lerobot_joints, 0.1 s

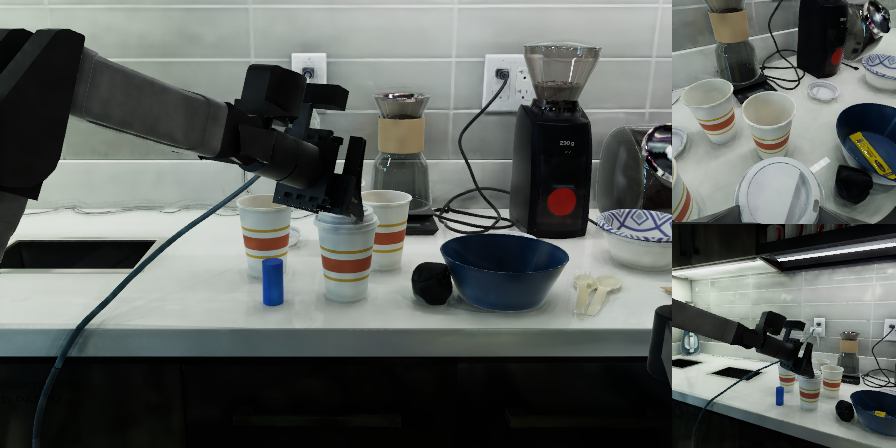R joints 1 116 95 -1 0 0, 596 12 130, 93 1 -37, 2 -100 0, 68. Camera -123 -501 374, 78 56 -28, 58 -81 0
{"j1.pos": 1.2, "j2.pos": 116.1, "j3.pos": 95.4, "j4.pos": -1.2, "j5.pos": 0.3, "j6.pos": 0.0, "grip.pos": 91}

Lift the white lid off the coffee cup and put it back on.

{"j1.pos": 1.8, "j2.pos": 114.6, "j3.pos": 101.0, "j4.pos": -8.4, "j5.pos": 0.9, "j6.pos": 0.2, "grip.pos": 85}
